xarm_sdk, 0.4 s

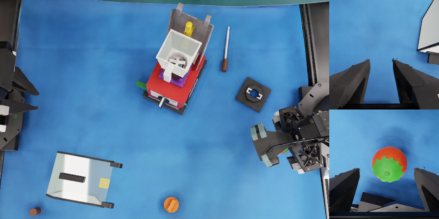R -73 -314 53, -7 -4 -100, 96 28 -7, 60. L -8 262 226, 0 -50 -87, -100 -2 1, 24. Camera -153 3 790, 22 -1 -97, 1 -100 1
right.set_servo_cartesian([-73.0, -313.9, 52.5, -175.8, 1.0, 106.2])
right.set_gripper_position(752)
left.set_servo_cartesian([-7.9, 261.6, 225.7, 179.3, -30.1, -88.7])
left.set_gripper_position(300)

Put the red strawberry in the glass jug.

right.set_servo_cartesian([-71.7, -314.0, 39.4, -175.2, 1.4, 105.8])
right.set_gripper_position(767)
left.set_servo_cartesian([-8.1, 261.7, 225.9, 179.3, -30.1, -88.8])
left.set_gripper_position(315)
